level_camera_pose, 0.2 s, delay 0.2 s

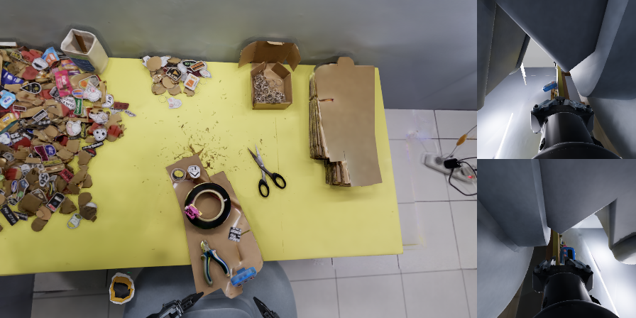R 131 703 -260, -66 0 75, -1 -100 0, 22. L -21 699 -233, 87 0 50, -1 100 1, 2. Camera 703, 11 98 18, 99 -11 0
R533676185434500575499400500022 L495675192587500550499600501002

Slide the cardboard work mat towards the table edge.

R533676185434501575499400500022 L497674192588500548500600500000
